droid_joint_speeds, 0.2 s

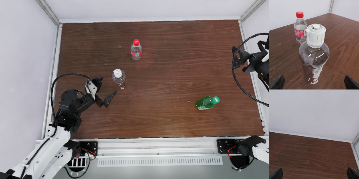R joints 19 67 63 -17 9 2, 375 -295 317, 93 15 -34, 17 -98 3, 93. L joints -15 64 17 26 30 7, 288 234 137, 65 -70 -30, -72 -69 6, 93. Camera 105 109 786, 25 0 -97, -2 -100 -1

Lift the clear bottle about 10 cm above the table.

[0.00, 0.00, 0.00, 0.00, 0.00, 0.00, 0.00, 0.08, 1.03, -0.10, 1.24, 0.30, 0.00, 0.00]
